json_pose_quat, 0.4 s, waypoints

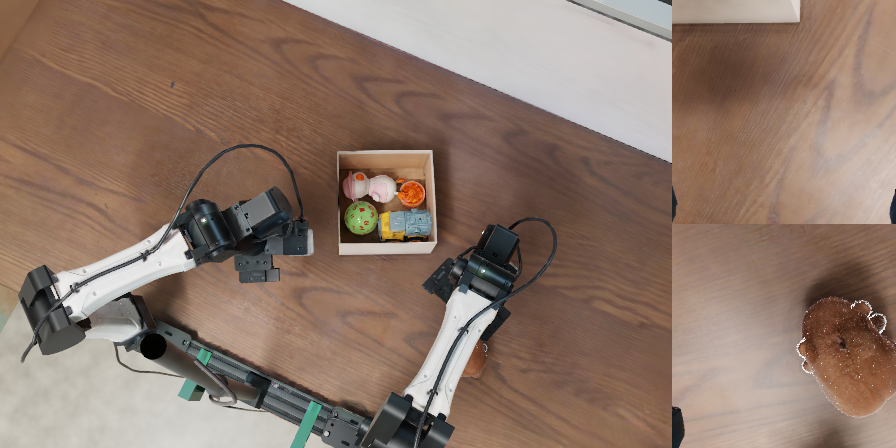R 276 -279 163, 2 -5 -100, -34 -94 4, 90. L 233 63 194, 26 -21 -94, -88 -45 -14, 90. Camera 24 -155 1428, 22 10 -97, 42 -91 0
{"right": {"position": [0.276, -0.279, 0.163], "rotation": [0.022, 0.985, -0.170, 0.013], "gripper": 0.090}, "left": {"position": [0.233, 0.063, 0.194], "rotation": [0.019, 0.835, -0.525, 0.166], "gripper": 0.090}}

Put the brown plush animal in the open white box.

{"right": {"position": [0.217, -0.337, 0.155], "rotation": [-0.016, 0.995, 0.098, 0.030], "gripper": 0.091}, "left": {"gripper": 0.091}}
